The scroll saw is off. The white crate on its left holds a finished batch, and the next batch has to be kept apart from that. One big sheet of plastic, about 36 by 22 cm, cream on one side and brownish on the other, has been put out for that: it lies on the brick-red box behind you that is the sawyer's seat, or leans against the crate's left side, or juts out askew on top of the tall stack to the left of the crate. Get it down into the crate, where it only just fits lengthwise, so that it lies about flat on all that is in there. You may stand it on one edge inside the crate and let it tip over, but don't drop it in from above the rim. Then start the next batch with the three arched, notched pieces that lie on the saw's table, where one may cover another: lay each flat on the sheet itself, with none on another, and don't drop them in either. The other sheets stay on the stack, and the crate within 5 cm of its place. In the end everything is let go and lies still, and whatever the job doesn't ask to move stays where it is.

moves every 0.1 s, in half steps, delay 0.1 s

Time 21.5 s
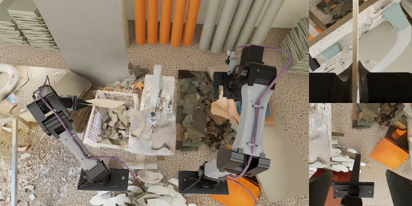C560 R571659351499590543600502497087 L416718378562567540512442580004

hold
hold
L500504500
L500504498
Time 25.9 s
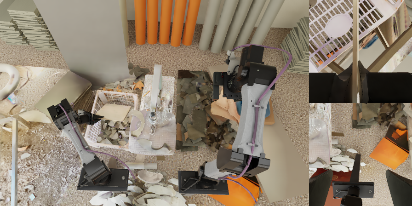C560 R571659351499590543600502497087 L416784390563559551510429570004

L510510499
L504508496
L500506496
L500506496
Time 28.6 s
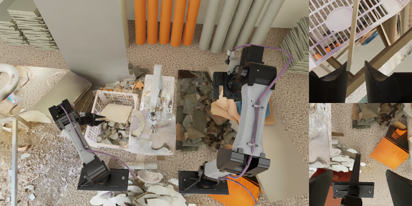C560 R571659351499590543600502497087 L418785387566560545507435576025

L444460497495500514500
L442458497495502518500
L440454496495504520500
L440452494495506520500
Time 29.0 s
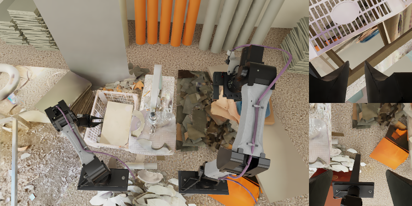C560 R571659351499590543600502497087 L415782383567562541504442581025

L440452492495506520500
L450464499499506518500
L458474505503504518500
L467478508505504516500
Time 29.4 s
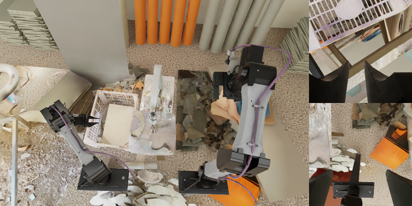C560 R571659351499590543600502497087 L410778381567565537506446584025

L472480506505504514500
L473478508505504514500
L473478508505504514500
L476480507503502512500
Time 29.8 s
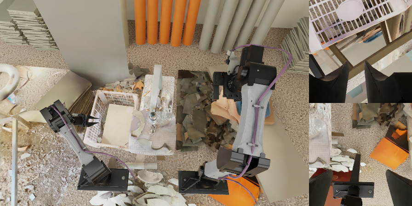C560 R571659351499590543600502497087 L409777381565566537508446584025

L484488503502502506500
L496500498
L502506498
L502504500
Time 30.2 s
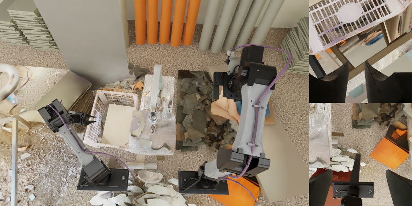C560 R571659351499590543600502497087 L406775382563569537511445583025

L502504500
L504504498
L504506498
L506506496
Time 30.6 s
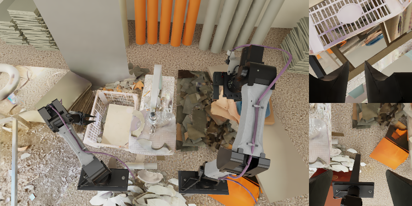C560 R571659351499590543600502497087 L406774382562569537511445582025

L504506496
L506506496
L504506496
L504506496
L504506498
L504506498
L504506498
L504506496
L504504496
L504504498
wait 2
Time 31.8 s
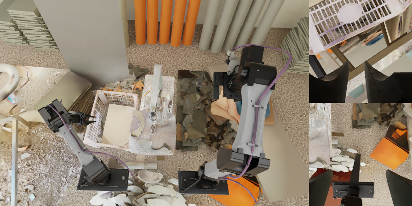C560 R571659351499590543600502497087 L406775382563569537511445583025

hold
hold
hold
L522478497494504506540
L546456495485510511540
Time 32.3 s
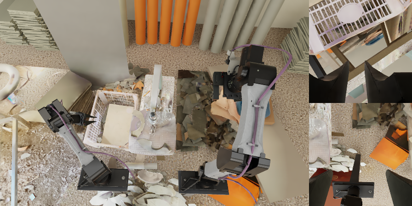C560 R571659351499590543600502497087 L407775381563568537511445583033

L573424492477514521528
L578390507478516531506
L575372514482514539500
L574378510481510543500
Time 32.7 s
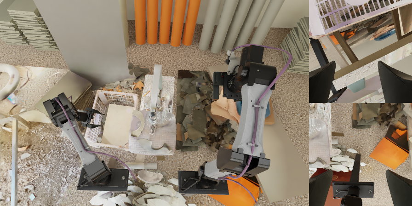C560 R571659351499590543600502497087 L421766378563575521522457587069

L576390499479506547500
L579396491477502549500
L579398489479500551500
L579396487483496555500
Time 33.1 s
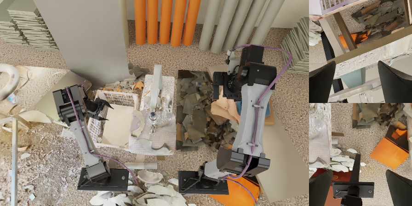C560 R571659351499590543600502497087 L440747378545589507540473588069

L581402487487494557500
L583408487490490560500
L583414487496486562500
L581414489502482564500
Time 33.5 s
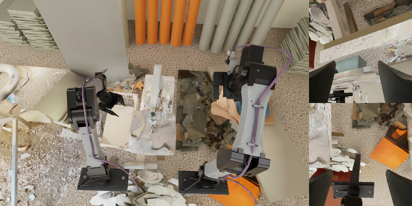C560 R571659351499590543600502497087 L456734375525597498548489587069

L566422500515480559500
L547430515525480550500
L529442516526480540500
L519450513522482533500
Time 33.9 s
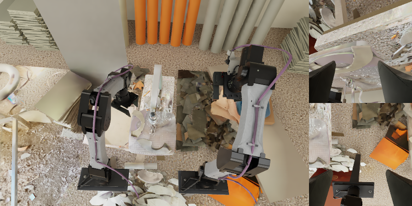C560 R571659351499590543600502497087 L472726371501600497549502587069

L505456516521484525500
L499470518519488519500
L493482518519490513500
L493488516517492511500
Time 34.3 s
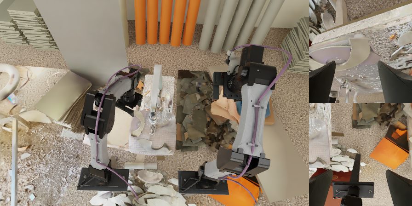C560 R571659351499590543600502497087 L475724371491600500545504589069

L493492510515494509500
L492498502512496509500
L492500500510496509500
L492500500510496509500
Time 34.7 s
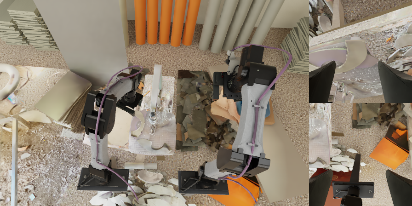C560 R571659351499590543600502497087 L475726372490599503544502590069

L492500500510498509500
L490496499508498508500
L490492501508498508500
L490490501508496508500
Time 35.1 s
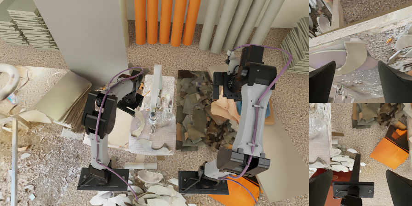C560 R571659351499590543600502497087 L476727372489599504544501590069

L490490501508496508500
L490490501508496508500
L490490501508498508500
L492490502508498506500
